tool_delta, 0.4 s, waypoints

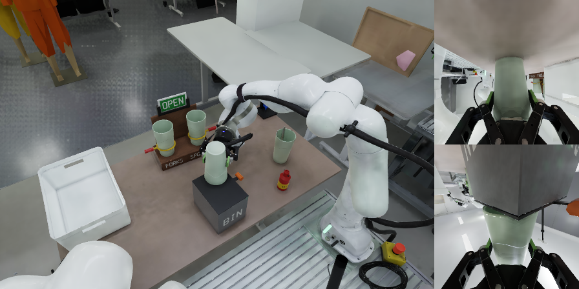R -1 738 624, -23 -11 -97, 97 -1 -23, 77. L -330 902 318, 66 45 60, -68 1 74, 79. Camera 982, 1 72 70, 100 -1 0

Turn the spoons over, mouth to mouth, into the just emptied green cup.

R501500500500500500506 L502500501500500500505
